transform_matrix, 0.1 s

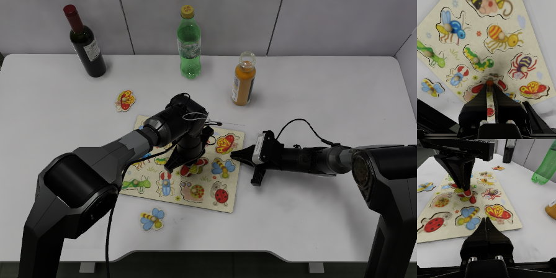R 362 -78 17, 24 85 -46, 96 -27 0, 0. L 335 40 41, -5 1 -100, 73 -68 -4, 11. Camera 9 -3 847, 44 0 -90, 1 -100 1
right matrix: 0.124 0.964 0.237 0.362 0.447 -0.267 0.854 -0.078 0.886 0.000 -0.463 0.017; gripper: 0.000
left matrix: 0.677 0.735 -0.046 0.335 0.736 -0.677 0.006 0.040 -0.027 -0.037 -0.999 0.041; gripper: 0.011

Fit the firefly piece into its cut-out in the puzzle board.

right matrix: 0.135 0.963 0.233 0.359 0.468 -0.269 0.842 -0.081 0.873 -0.005 -0.487 0.010
left matrix: 0.679 0.734 -0.020 0.339 0.734 -0.679 0.001 0.034 -0.013 -0.015 -1.000 0.039; gripper: 0.000
